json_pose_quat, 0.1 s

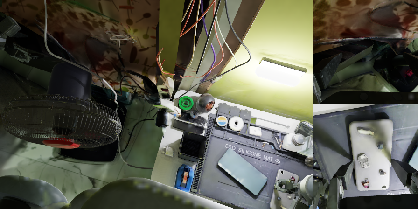R 260 -364 13, 0 0 -100, 4 100 0, 70. L 426 565 170, 50 -30 -81, -50 -87 2, 101. Camera 99 31 968, 31 11 -94, 32 -95 0
{"right": {"position": [0.260, -0.364, 0.013], "rotation": [0.002, -0.022, -1.000, 0.000], "gripper": 0.070}, "left": {"position": [0.426, 0.565, 0.170], "rotation": [0.087, 0.920, -0.244, 0.293], "gripper": 0.101}}

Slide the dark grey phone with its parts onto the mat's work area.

{"right": {"position": [0.263, -0.363, 0.012], "rotation": [-0.001, -0.022, -1.000, 0.000], "gripper": 0.029}}
